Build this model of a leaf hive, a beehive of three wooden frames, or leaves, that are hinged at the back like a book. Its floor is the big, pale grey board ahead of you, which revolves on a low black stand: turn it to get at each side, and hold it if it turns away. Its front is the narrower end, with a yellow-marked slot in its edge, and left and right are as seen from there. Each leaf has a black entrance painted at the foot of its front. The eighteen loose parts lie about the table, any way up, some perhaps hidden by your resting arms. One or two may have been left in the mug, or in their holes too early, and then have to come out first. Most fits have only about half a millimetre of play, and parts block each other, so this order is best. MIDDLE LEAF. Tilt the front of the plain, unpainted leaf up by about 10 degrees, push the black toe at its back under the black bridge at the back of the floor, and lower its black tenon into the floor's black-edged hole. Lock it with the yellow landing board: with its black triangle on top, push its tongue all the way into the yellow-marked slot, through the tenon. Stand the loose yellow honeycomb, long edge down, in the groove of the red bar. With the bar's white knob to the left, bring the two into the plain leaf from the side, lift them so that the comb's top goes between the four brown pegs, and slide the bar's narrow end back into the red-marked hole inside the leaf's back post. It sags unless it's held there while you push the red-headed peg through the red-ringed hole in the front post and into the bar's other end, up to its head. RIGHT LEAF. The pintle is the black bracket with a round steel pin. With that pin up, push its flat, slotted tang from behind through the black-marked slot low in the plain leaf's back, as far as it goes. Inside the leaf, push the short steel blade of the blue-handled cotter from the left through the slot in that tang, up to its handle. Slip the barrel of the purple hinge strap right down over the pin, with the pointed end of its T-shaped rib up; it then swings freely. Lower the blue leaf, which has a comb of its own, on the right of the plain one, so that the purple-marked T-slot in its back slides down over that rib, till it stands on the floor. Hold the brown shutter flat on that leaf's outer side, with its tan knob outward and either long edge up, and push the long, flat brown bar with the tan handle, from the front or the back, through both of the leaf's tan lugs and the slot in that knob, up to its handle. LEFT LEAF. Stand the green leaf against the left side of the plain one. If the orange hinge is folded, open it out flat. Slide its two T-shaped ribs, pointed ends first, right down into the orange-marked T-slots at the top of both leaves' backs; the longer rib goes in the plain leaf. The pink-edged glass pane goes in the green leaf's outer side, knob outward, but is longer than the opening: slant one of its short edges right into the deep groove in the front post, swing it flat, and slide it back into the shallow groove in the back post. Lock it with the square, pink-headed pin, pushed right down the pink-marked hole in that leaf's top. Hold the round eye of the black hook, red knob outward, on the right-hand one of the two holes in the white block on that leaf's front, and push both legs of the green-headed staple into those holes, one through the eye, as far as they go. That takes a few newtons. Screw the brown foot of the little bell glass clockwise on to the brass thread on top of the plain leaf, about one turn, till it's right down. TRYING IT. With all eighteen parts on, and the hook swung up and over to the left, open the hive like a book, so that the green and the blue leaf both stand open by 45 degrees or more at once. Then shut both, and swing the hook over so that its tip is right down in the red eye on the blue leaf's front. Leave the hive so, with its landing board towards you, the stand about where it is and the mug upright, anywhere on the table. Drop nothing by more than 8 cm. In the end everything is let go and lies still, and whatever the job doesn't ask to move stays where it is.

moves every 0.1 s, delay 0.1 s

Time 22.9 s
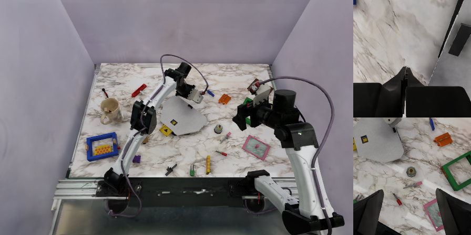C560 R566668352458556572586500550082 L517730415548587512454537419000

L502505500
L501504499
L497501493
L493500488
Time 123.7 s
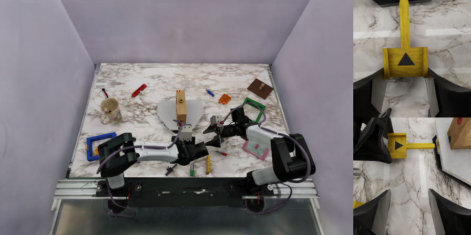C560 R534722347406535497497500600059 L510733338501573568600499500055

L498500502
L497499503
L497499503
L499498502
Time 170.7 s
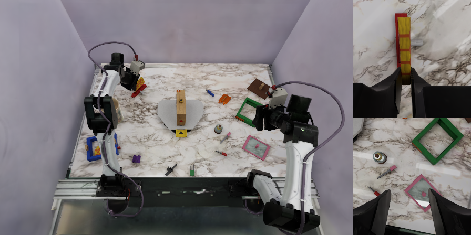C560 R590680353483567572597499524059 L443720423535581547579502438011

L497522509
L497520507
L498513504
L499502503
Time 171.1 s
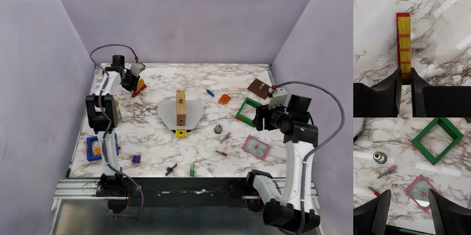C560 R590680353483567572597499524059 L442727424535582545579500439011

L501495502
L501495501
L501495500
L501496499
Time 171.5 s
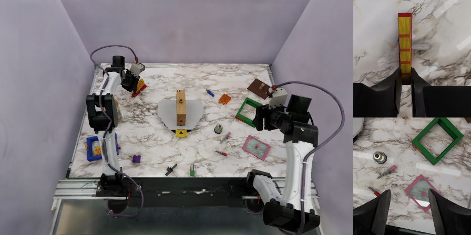C560 R590680353483567572597499524059 L442727425535582546579501439011

L501496499
L501496499
L501496499
L501496499
L501496499
L501496499
L500497499
L500497499
L500497499
L500497499
L500497499
L500497500
L500497499
L499497500499501501490
L497498500498501502490
L496499501497501503490
L495499504498501504490
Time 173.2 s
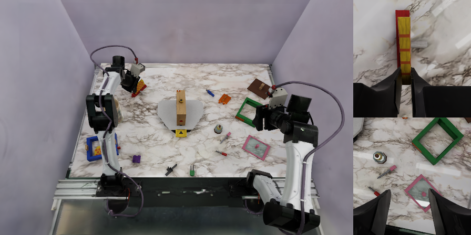C560 R590680353483567572597499524059 L442726423535583544579499439011

L495501506499501504490
L495508504498501504490
L494512503498501503490
L494513504498501503490
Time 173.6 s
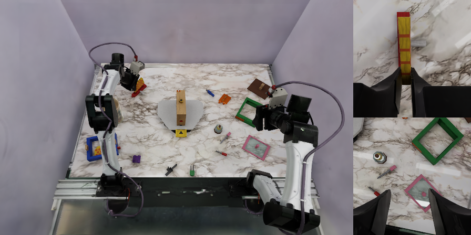C560 R590680353483567572597499524059 L442723423535583544579499439011

L495513506499501503490
L496513506499501503490
L496514503498500503490
L497511500
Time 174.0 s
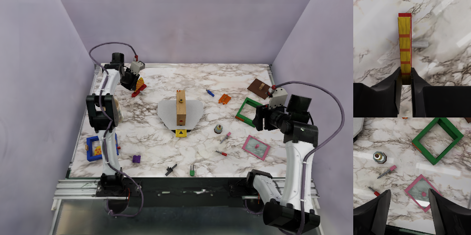C560 R590680353483567572597499524059 L442725425534584543578500438011

L498504500
L499498501
L500496501
L500496501
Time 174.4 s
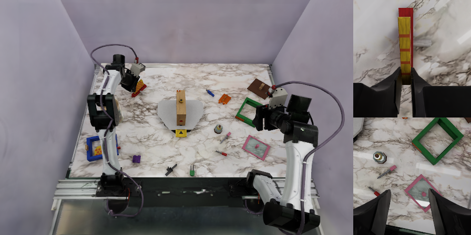C560 R590680353483567572597499524059 L441727424532585542578501438011

L501496501
L501497501
L501497500
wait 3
L500500500
L500502500
L500503500
L501504500
L501506500
L501507500
L500508499
L499509499
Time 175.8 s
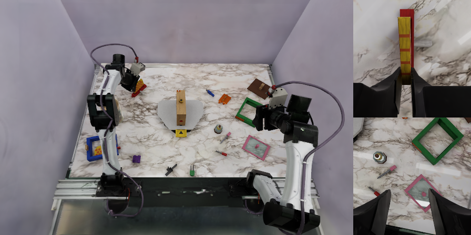C560 R590680353483567572597499524059 L441727425532585542578501438011

L499509497
L499510495
L499510495
L499507496
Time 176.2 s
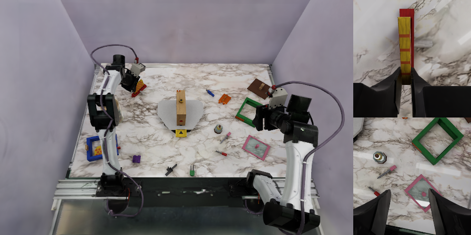C560 R590680353483567572597499524059 L441728424532585542578501438011

L499505498
L499505498
L499505498
L499504498
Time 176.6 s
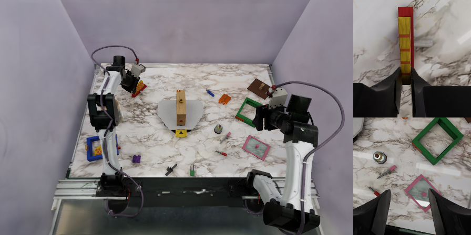C560 R590680353483567572597499524059 L441729424532585542578501438011

L499503498
L499503498
L499503498
L499501498
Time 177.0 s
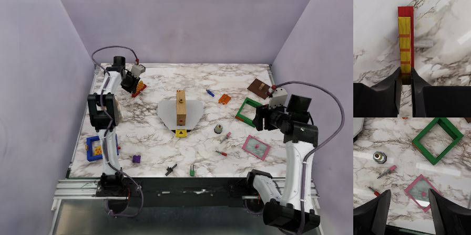C560 R590680353483567572597499524059 L441730424532585542578501438012

hold
hold
hold
hold
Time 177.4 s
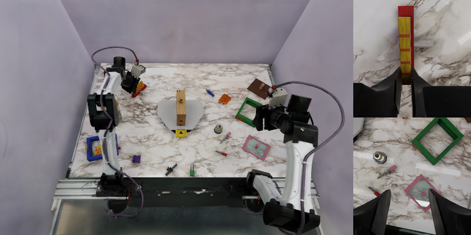C560 R590680353483567572597499524059 L441730424532585542578501438011

hold
L499500499500500500517
L499500499500500500517
L499499499500500500515
L500497501
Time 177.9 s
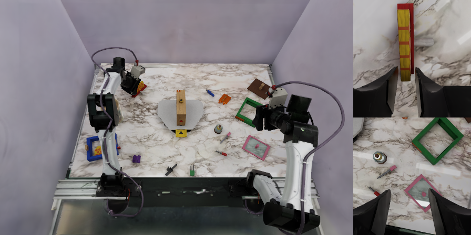C560 R590680353483567572597499524059 L440731423532585542579500438027

L502496502
L502496502
L502496502
R497512498498493498500 L500489499
R493524497495486495500 L498483496
R488535495493479493500 L493472490
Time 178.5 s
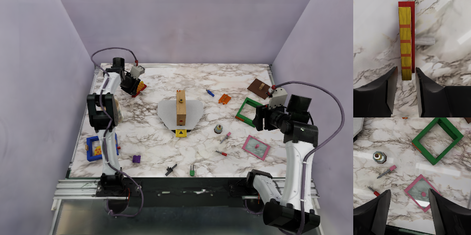C560 R590681352481567571596497528059 L440731423532585542579501438027

R485541494492475492500 L490463485
R484541492492473493500 L494456491504494501500
R485538491493473494500 L501453498506489502500
R488528492495479496500 L506467501505489502500
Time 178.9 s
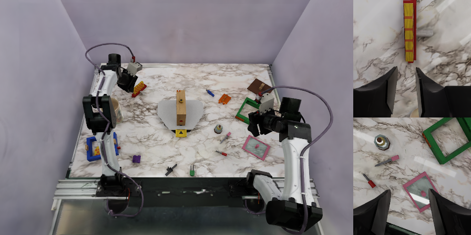C560 R586693351472575560587494549059 L437717422530583548580505440027

R486528490496478496482 L509475504504484502500
R484531487495476497482 L515479507504480502500
R481537483494472497487 L517483508504475502500
R481538482494471498500 L516483508504472501500
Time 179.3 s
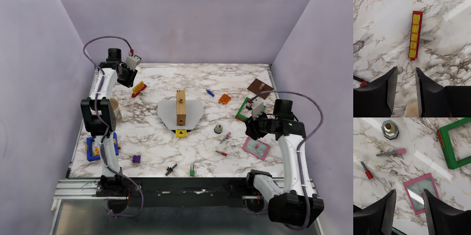C560 R583701349464579550575493566042 L440710423521581555587510452027

R480538479494470499500 L512488506504472500500
R479537477495469499500 L507494505503473500500
R478535475496469501500 L505501505502471500500
R478534473496469502500 L506507504502470500500
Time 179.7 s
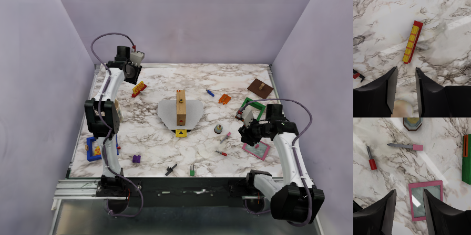C560 R578712344455582535554494584042 L444706424508580560595511472027

R478533471496469503500 L509513502502468500500
R477532469496469504500 L509518502502467500500
R476531466496469506500 L508523501502466500500
R476530464496470507500 L506525501503466500500
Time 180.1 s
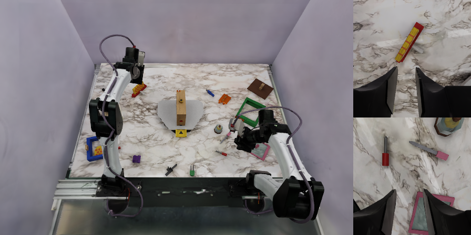C560 R573722338447583519528496596042 L449707423494579561599511496027

R482520471496478507500 L505530501503466501500
R487511478497486506500 L505535500503466502500
R491503486497492505500 L505538501504466503500
R493502486496496505500 L505542500505466504500
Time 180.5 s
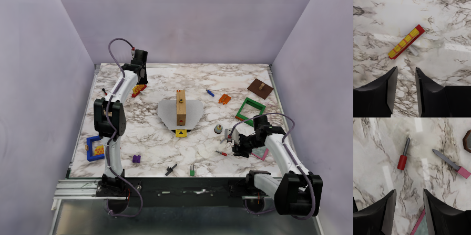C560 R570726334443581510511496599042 L452710423478576561597509524027

R493503486495497504500 L504543498506467505500
R494503485494498504500 L502542496508467506500
R495503487494499503500 L502539496511468507500
R496502490495499502500 L501536497512469508500
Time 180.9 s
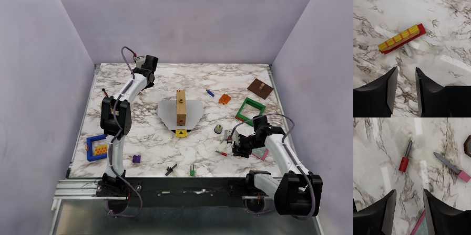C560 R569726332441580508509497600042 L455717422462572558587508548027

R498501494497500502500 L498531498510476508500
R499501497 L497528498510478508500
L496524497510480508500
L496524497511481508500
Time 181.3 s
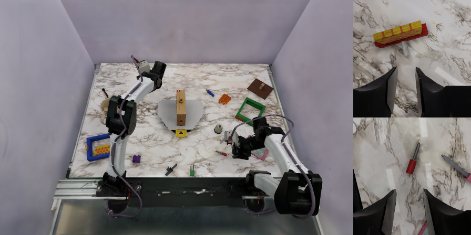C560 R568727330439579505508500600042 L457720422449565556577504564027

R501499502 L497524496508485508500
R501499502 L498525495508486509500
L498524495509485509500
L499525494511484510500
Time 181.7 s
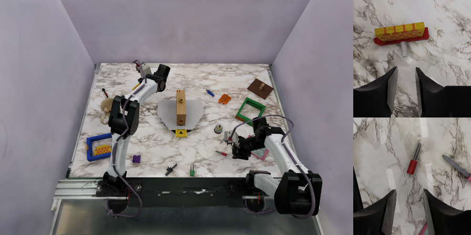C560 R568727330439579505508500600042 L458722422442559556569499572027

L498524494508487510500
L497522494505490509500
L494519494502493508500
L492517495501494508500
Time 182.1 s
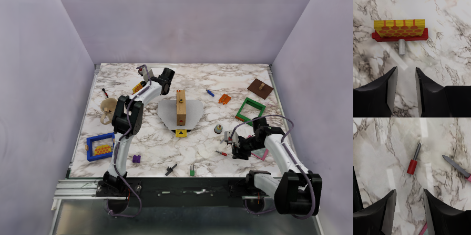C560 R568727330439579505508500600042 L459724422437554556564495577027

L492518494499495508500
L492518494499496508500
L494517494498497507500
L496511495499498506500
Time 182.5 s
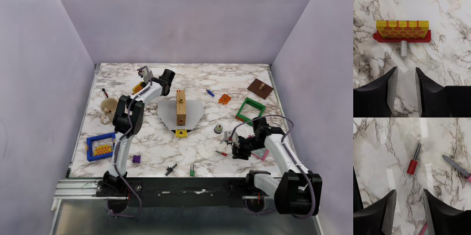C560 R568727330439579505508500600042 L458727421434552553562498579027

L498503498500499504500
L499497500
L499496500
L499497500
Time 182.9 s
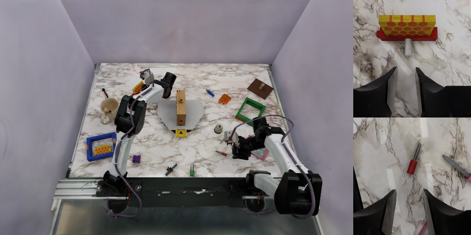C560 R568727330439579505508500600042 L457728420431550553561500579027

L500498500
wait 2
R499502501
R497504502
R495507502
R494509502
R495509501
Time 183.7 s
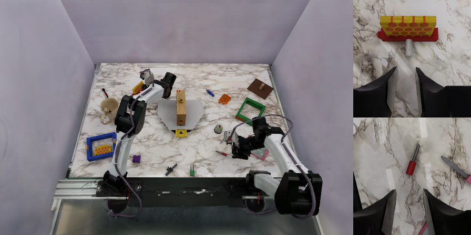C560 R567727331439579506508499600042 L457728420431549553561500579027

R496511499
R496513498 L500498501
R495515497 L501498501
R495516498 L501498501
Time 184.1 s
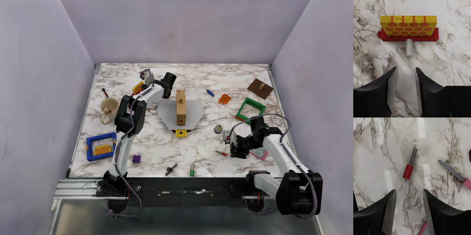C560 R566728332439579506508498600042 L457728420431549553561500579027

R495516498
R495515499 L501498501
R495515498 L501498501
R496514498
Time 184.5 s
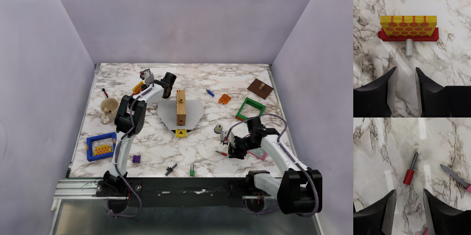C560 R564730332438578506508499600042 L457728420431549553561500579027

R496515498 L501498501
R496515498
R496516498 L501498501
R498514498 L501499501
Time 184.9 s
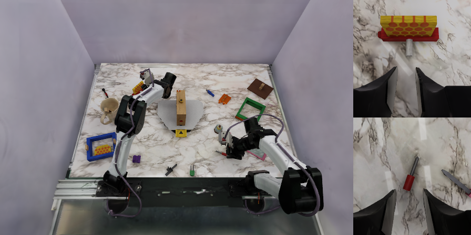C560 R562732332438578505507499600042 L457728420431549553561500579027

R499514499
R499514499
R498515499
R499514498 L500498501
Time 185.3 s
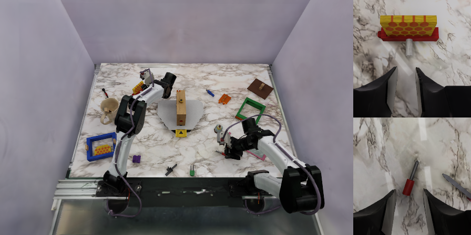C560 R561734332438578505508500600042 L457729420431550553561500579027

R501511498 L500498501
R503510498 L500498501
R503509498 L500498501
R503509497 L500498501
